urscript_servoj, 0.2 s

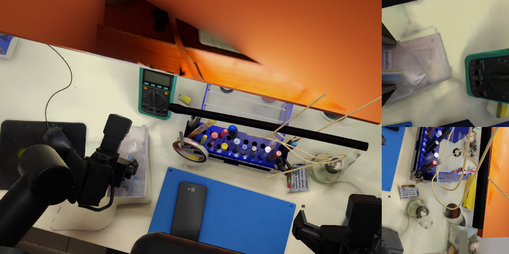R joints 30 -41 -21 -156 -115 69 -74, 258 -222 296, 58 10 -81, 18 -98 0, 107. L joints 18 33 -9 -123 73 67 51, 277 224 68, 34 -3 -94, -11 -99 -1, 51. Camera 163 20 1192, 20 6 -98, 26 -97 0
servoj([0.5297, -0.7148, -0.3690, -2.7277, -2.0094, 1.1960, -1.2883]) # right
rq_move(0) # right
servoj([0.3229, 0.5790, -0.1612, -2.1494, 1.2679, 1.1681, 0.8822]) # left
rq_move(134) # left

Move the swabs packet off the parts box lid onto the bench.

servoj([0.3033, 0.5816, -0.1444, -2.1404, 1.2931, 1.1889, 0.8862]) # left
rq_move(166) # left
